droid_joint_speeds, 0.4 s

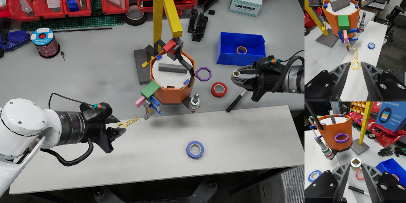R joints 39 -10 -29 -94 64 30 54, 498 -237 207, 47 64 -61, 83 -55 7, 22. L joints -81 -18 61 -121 -88 51 -40, 362 119 203, 29 -57 -77, -88 -48 2, 25. Camera 94 51 899, 44 -4 -90, -8 -100 0

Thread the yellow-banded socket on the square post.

[-0.24, -0.14, 0.40, 0.01, -0.10, -0.04, 0.35, 1.00, 0.00, 0.00, 0.00, 0.00, 0.00, 0.00, 0.00, 1.00]
